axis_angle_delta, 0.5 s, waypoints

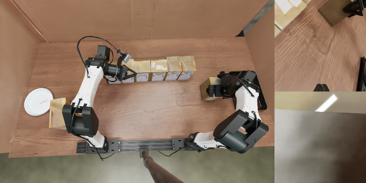R 298 -423 108, 34 4 -94, 3 -100 -3, 93. L 359 54 237, 1 -90 -44, -69 -32 65, 0. Camera 34 43 908, 32 0 -95, -3 -100 -1

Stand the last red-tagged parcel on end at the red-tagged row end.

right position: 2.2 -0.7 -0.4; rotation: -0.44 0.89 -0.16 5.4; gripper: 9.4
left position: 0.0 0.0 0.0; rotation: -0.74 -0.44 -0.51 0.2
